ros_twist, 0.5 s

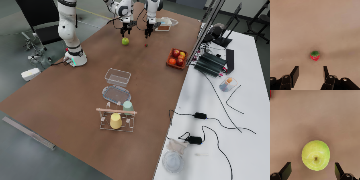R 248 -31 108, 1 -1 -100, -27 -96 1, 87. L 474 65 123, 0 0 -100, -22 -97 0, 54. Camera 844 -1189 863, -20 56 -81, 90 43 8

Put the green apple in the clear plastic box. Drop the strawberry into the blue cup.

right_twist: {linear: {x: 0.000, y: 0.000, z: 0.000}, angular: {x: 0.01, y: 0.00, z: -0.01}}
right_gripper: {position: 0.088}
left_twist: {linear: {x: 0.000, y: 0.000, z: -0.001}, angular: {x: 0.00, y: 0.00, z: 0.00}}
left_gripper: {position: 0.054}
